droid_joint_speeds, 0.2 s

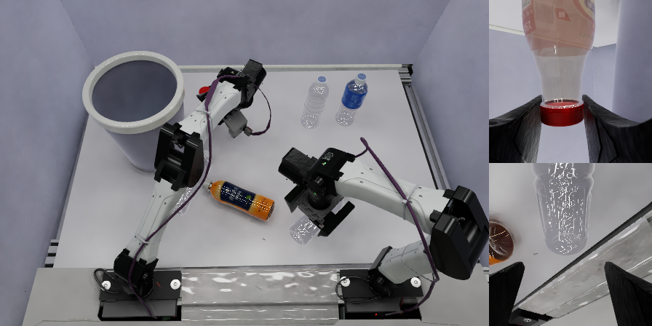R joints 49 82 61 -70 8 96, 144 -123 112, 8 -13 -99, -73 -68 3, 86. L joints -31 147 140 -72 -42 109, 533 154 139, 46 51 -73, -72 70 3, 40. Camera -168 46 964, 49 -1 -87, -1 -100 0

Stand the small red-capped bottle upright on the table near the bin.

[0.01, 0.02, -0.15, 0.18, 0.01, -0.01, 0.00, -0.01, -0.04, -0.14, 0.11, 0.00, -0.02, 0.77]
